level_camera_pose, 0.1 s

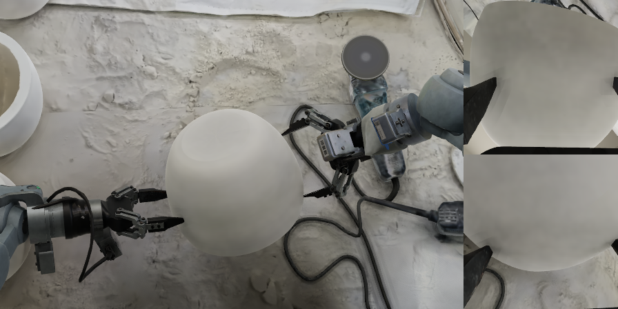R 97 1253 322, -76 63 -16, -33 -17 93, 101. L -88 1262 257, 97 19 14, -23 78 59, 101. Camera 1461, 0 96 26, 100 0 0
R524813331424563484467483593101 L478815314597519514477578559101

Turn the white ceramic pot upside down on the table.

R518813331421560485465477591101 L483813317598517511480574564101
